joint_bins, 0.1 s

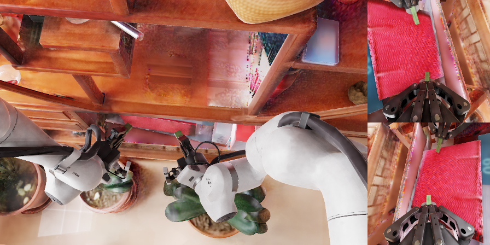R joints 3 100 21 -93 160 111 67, 453 27 73, 78 49 -40, 35 19 92, 0. L joints 27 94 -12 -102 -132 114 -66, 463 207 77, 78 -47 -40, -35 20 -91, 0. Camera 164 -16 1291, 27 2 -96, 9 -100 0

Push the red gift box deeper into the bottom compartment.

127 126 127 120 127 120 127 1 130 126 129 121 127 122 131 1
